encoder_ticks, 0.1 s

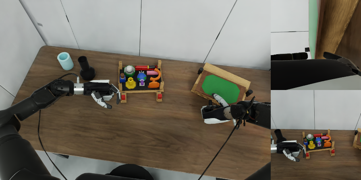R joints -79 -67 116 -9 -151 -11 -23, 458 -316 77, 98 -3 -21, -21 0 -98, 34, tips -57 125 170, -53 177 166, -39 119 98, -57 126 97, -77 128 95. L joints -40 55 -56 4 -43 -8 -36, 341 119 139, -74 -68 0, 68 -74 -2, 22, tips 55 133 170, 51 176 162, 41 124 102, 57 127 101, 77 129 98. Camera 37 -9 846, 48 6 -88, 13 -99 0
1150,1284,3366,1942,326,1926,1782,34,-57,125,170,-53,177,166,-39,119,98,-57,126,97,-77,128,95,1592,2674,1408,2094,1557,1954,1639,22,55,133,170,51,176,162,41,124,102,57,127,101,77,129,98

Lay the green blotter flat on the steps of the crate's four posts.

1151,1285,3365,1946,327,1933,1783,31,-57,124,170,-53,178,166,-39,119,98,-57,126,97,-77,128,95,1592,2674,1408,2094,1557,1954,1639,29,55,134,169,51,176,162,41,124,102,57,127,100,77,129,98
